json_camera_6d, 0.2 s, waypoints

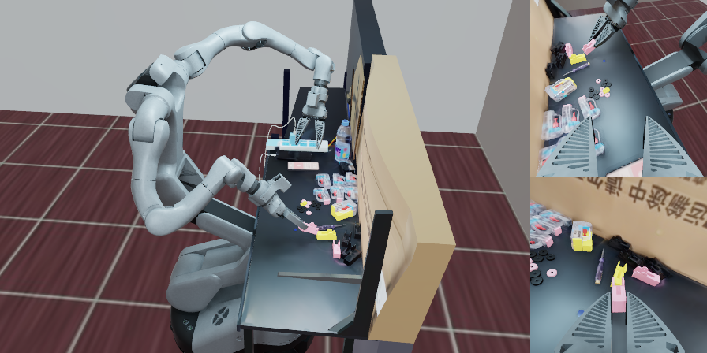R 137 177 1807, 72 57 39, 24 32 -92, 24. L 177 -137 2057, -21 98 3, -93 -21 31, 85. Camera 1239, 0 -83 -56
{"right": {"position": [0.137, 0.177, 1.807], "rotation": [0.645, -0.759, -0.091, 0.242, 0.316, -0.918], "gripper": 0.024}, "left": {"position": [0.177, -0.137, 2.057], "rotation": [-0.308, -0.041, -0.950, -0.927, -0.212, 0.310], "gripper": 0.085}}

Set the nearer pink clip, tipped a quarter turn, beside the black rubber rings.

{"right": {"position": [0.136, 0.166, 1.803], "rotation": [0.666, -0.744, 0.050, 0.354, 0.256, -0.900], "gripper": 0.000}, "left": {"position": [0.177, -0.137, 2.057], "rotation": [-0.308, -0.041, -0.950, -0.927, -0.212, 0.310], "gripper": 0.085}}
